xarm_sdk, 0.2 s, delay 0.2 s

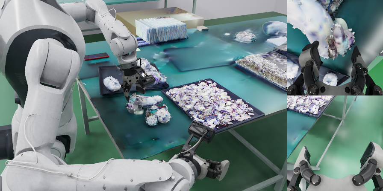R 383 -495 124, 85 39 -34, 42 -91 0, 121. L 338 4 77, 12 -15 -98, -95 -29 -7, 69. Camera -28 -928 690, 35 78 -52, 91 -40 0
right.set_servo_cartesian([383.4, -495.0, 124.1, 179.8, -70.0, 24.9])
right.set_gripper_position(850)
left.set_servo_cartesian([337.7, 4.0, 77.1, -175.9, -10.5, -74.0])
left.set_gripper_position(483)

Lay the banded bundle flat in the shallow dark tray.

right.set_servo_cartesian([383.4, -495.1, 124.0, 179.8, -70.0, 24.9])
left.set_servo_cartesian([336.9, 4.9, 63.1, -175.7, -10.0, -74.3])
left.set_gripper_position(101)
